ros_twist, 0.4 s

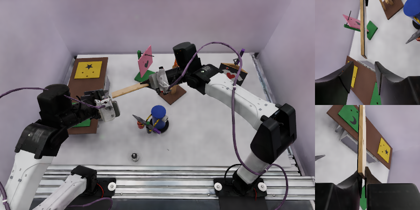R 307 77 290, -11 96 -27, 63 28 73, 5. L 239 196 306, 70 -62 -36, -62 -27 -73, 39. Camera -133 7 827, 54 2 -84, 1 -100 -3

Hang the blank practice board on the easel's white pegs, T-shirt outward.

right_twist: {linear: {x: 0.000, y: 0.000, z: 0.000}, angular: {x: 0.00, y: 0.00, z: 0.00}}
right_gripper: {position: 0.000}
left_twist: {linear: {x: 0.027, y: -0.025, z: -0.015}, angular: {x: 0.01, y: 0.01, z: 0.01}}
left_gripper: {position: 0.038}
